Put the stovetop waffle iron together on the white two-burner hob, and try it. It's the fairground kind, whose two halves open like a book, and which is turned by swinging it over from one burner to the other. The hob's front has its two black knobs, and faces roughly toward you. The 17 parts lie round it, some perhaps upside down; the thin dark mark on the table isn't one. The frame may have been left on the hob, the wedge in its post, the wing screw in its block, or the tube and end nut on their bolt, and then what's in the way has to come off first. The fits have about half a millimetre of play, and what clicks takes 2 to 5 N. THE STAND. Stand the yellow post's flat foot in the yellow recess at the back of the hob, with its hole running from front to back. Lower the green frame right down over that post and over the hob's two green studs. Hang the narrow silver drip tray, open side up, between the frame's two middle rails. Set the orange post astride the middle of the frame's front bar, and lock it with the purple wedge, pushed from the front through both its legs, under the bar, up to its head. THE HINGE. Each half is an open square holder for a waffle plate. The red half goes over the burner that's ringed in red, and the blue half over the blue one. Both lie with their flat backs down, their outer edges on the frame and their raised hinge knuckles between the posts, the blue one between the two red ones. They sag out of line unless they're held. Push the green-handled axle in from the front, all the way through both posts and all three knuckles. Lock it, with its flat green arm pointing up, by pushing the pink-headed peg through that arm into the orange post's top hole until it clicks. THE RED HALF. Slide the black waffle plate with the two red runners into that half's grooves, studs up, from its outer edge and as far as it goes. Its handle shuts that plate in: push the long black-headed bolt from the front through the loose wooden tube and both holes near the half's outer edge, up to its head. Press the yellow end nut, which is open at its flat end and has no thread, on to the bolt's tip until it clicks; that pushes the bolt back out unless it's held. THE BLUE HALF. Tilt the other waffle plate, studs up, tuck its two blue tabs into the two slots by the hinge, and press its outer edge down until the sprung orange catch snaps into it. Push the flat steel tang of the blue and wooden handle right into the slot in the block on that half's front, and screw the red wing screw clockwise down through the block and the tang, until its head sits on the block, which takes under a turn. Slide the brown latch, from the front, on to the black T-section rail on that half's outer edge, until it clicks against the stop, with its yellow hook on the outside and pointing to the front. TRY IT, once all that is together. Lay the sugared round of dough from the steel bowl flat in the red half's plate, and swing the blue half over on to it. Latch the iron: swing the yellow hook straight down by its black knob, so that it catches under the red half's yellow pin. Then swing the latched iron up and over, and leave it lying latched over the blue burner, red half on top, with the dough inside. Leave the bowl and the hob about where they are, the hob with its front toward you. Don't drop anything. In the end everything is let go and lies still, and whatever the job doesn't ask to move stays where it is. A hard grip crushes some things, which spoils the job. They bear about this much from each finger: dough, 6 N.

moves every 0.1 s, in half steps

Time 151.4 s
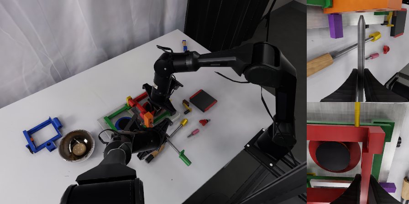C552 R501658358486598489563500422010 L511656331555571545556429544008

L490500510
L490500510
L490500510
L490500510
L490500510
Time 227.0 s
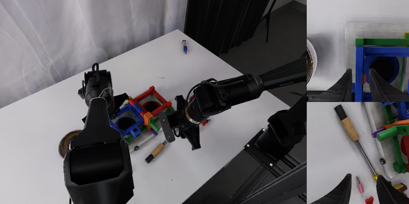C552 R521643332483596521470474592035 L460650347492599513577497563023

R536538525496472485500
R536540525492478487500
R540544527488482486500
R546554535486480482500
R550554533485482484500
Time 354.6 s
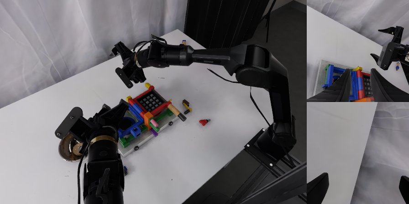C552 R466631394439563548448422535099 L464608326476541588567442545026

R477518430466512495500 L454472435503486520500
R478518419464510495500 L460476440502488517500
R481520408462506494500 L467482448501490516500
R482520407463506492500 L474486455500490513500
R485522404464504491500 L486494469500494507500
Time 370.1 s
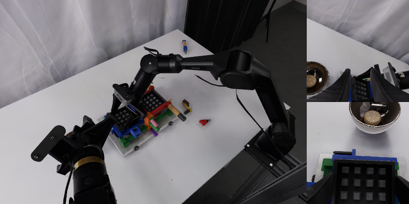C552 R469652348449575458436500577084 L456603314464536586570449550026

R512500511
R514500511
R516500512502502497490
R514500511
R511500508
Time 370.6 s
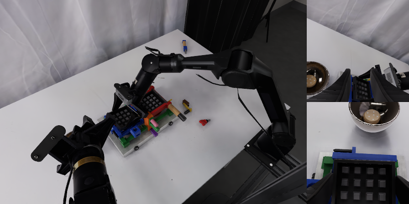C552 R469652349449575459437499577084 L456603314464536586570449550026

R511500508
R511500508
R511500508
R511500508
R508500506
R506500502
R505500504
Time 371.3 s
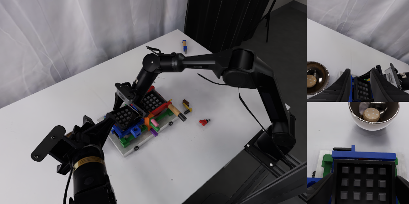C552 R470652349449576459437499578084 L456603314464536586570449550026

R503500502
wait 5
R501506498507500490490
R501512498513498482490
R500510497512498484490
R497514500514500481490
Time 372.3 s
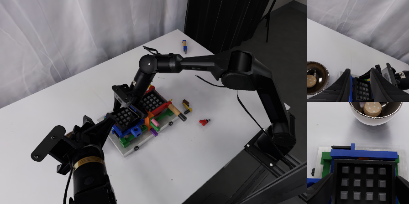C552 R470653349454582464437499578084 L456603314464536586570449550026

R497518498518500476490
R497514498514500481490
R498514499514500481490
R500516497516500479490
R498512496512500484490
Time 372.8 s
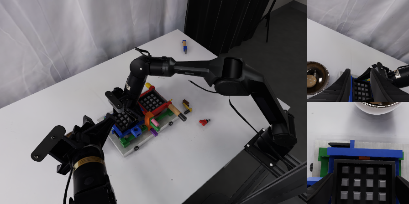C552 R470655349466590473437499578084 L456603314464536586570449550026

R500508497507498490490
R500508497504498495490
R500508497
R500508497
R500508497
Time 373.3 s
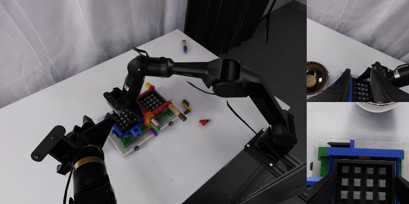C552 R470655349468591475437499578084 L456603314464536586570449550026

R500508497
R500508497
R500506497
R500506497
R500506497
R500506497
R500506497
R500506497
R500506497
R500506497
R500504497
R500504497
R500504497
R500504497
R500504497
R500504497
R500504497
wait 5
R500500500
hold
R500500500500500500514
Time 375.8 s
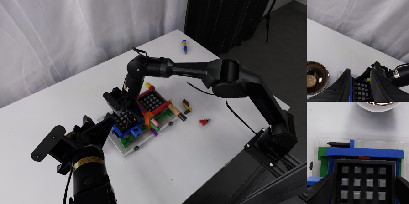C552 R470655349469592476437499577085 L456603314464536586570449550026

R500500500500500500509
R500498500500502500505
R501492496
R502492497
R502492497
R502494497
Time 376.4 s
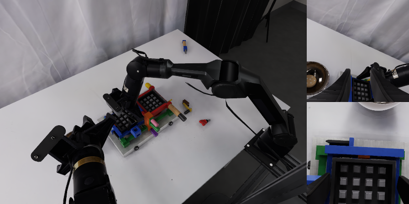C552 R470656349469592477436498577093 L456603314464536586570449550026

R508474503
R513454510499504504500
R518438516501504506500
R516422522501506508500
R509422544501518508500
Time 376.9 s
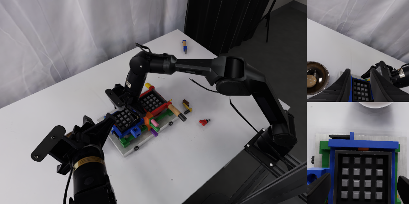C552 R472651352468592478438497579093 L456603314464536586570449550026

R506432565502530507500
R502446584504540505500
R499452594505544506500
R499456572502532507500
R502464571502534507500
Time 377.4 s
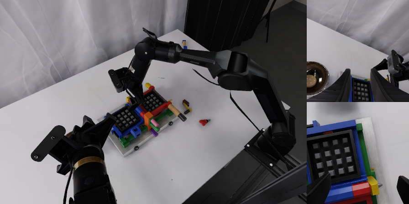C552 R474646367464593489459495591093 L456603314464536586570449550026

R504468575502536507500
R502472561502530504500
R502474571502534507460
R507478578502538507460
R508482563501532506460
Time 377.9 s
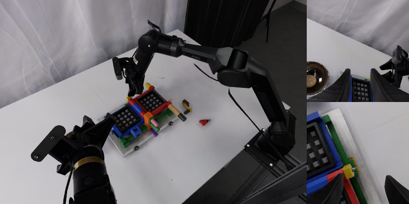C552 R476645379463593499480494598052 L456603314464536586570449550026

R509486572502534507480
R513488580504538505493
R508486566502532507500
R514488571502534507500
R518490576502536507500
